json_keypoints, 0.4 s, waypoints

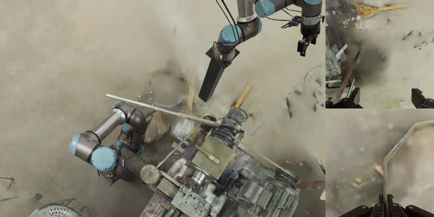R -148 -227 71, 21 7 -97, 0 100 8, 8. L 376 553 1223, 47 -1 -88, -1 100 -1, 87. Camera 335 -424 2389, -21 22 -95, 72 69 0
{"right": {"points": [-173.1, -235.7, 187.5, -147.8, -240.6, 69.5, -147.8, -213.1, 71.6]}, "left": {"points": [320.1, 554.3, 1328.9, 375.8, 607.0, 1222.2, 377.2, 500.0, 1223.7]}}

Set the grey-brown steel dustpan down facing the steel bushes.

{"right": {"points": [-170.2, -234.5, 182.0, -144.8, -236.3, 64.3, -144.7, -216.3, 65.7]}}
